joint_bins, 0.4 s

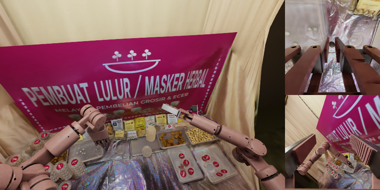R joints -98 79 88 -113 107 40 -40, 450 -87 454, 46 88 13, 71 -28 -65, 68. L joints -114 -110 110 -75 4 94 -51, 490 229 88, 10 -3 -99, 21 -98 5, 12. Torso joints 216. Base. Camera 57 1 833, 77 0 -63, 1 -100 0

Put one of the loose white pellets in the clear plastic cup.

128 128 128 128 128 128 128 215 127 108 155 179 145 65 118 21 128 128 128 128
